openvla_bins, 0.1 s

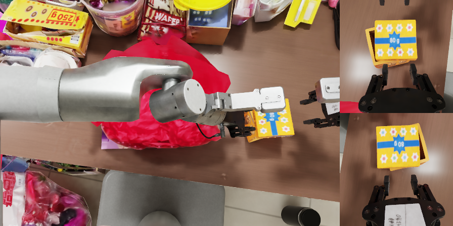R 316 -4 750, -53 23 82, -8 -97 22, 39. L 174 13 748, 65 12 75, 8 97 -23, 38. Camera 865, 2 -23 -97

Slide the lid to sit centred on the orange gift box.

127 130 138 128 128 128 145 128 129 138 128 128 128 138
